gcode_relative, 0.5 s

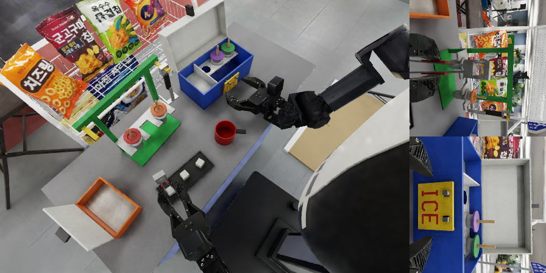R 448 -273 52, 98 -13 -17, -13 -99 0, 94. L 353 180 126, 93 -29 -21, -29 -96 3, 24. Camera 197 207 704, 26 -33 -91, -79 -62 0

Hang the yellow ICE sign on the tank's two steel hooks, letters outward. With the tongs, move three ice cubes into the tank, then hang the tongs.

T1 G91 G1 X-16.1 Y1.8 Z3.0
T2 G91 G1 X0.4 Y-0.1 Z22.3 A-0.1 B-0.1 C0.2 S13.9
